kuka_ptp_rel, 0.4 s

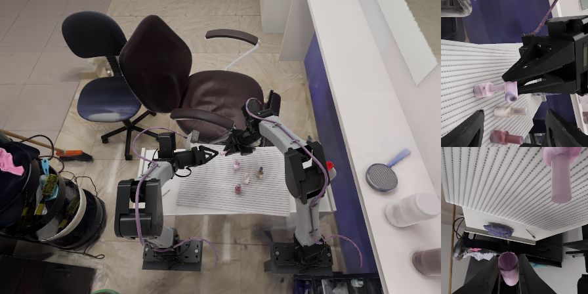R joints 22 121 95 -55 -42 90, 357 39 122, -16 66 -73, -91 -38 -14, 14. L joints 3 91 40 1 61 -20, 332 97 145, 35 -86 -36, -25 -46 85, 51. Camera -82 35 974, 47 3 -88, 3 -100 -2

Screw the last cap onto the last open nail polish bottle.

R: GRIP(0.0)
L: PTP_REL {A1 -2.86, A2 1.88, A3 -0.43, A4 5.44, A5 -2.25, A6 -3.83}
L: GRIP(52.1)
